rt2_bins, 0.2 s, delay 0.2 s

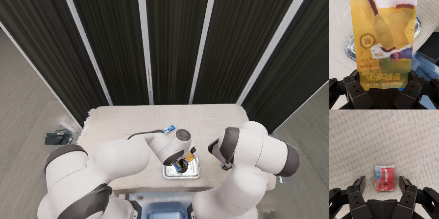R 304 -421 28, 1 1 -100, 95 -32 1, 61. L 254 -80 174, -1 1 -100, -79 -61 0, 75. Camera -84 -8 1099, 63 1 -78, 1 -100 0

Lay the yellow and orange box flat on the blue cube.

0 128 128 128 128 128 128 70 128 128 128 128 128 128 150
